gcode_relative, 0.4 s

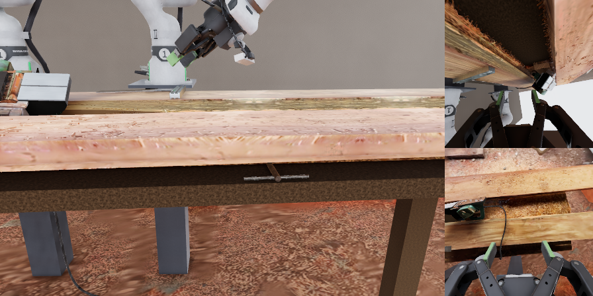R 347 -359 481, 48 -2 -88, 0 -100 2, 85. L 502 404 189, -22 -74 -64, 92 -37 11, 55. Camera 1267 494 217, -95 1 -30, 2 100 0

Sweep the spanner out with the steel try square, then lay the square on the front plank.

T2 G91 G1 X-27.5 Y-17.4 Z-8.4 A2.5 B-0.1 C-20.4 S55.4
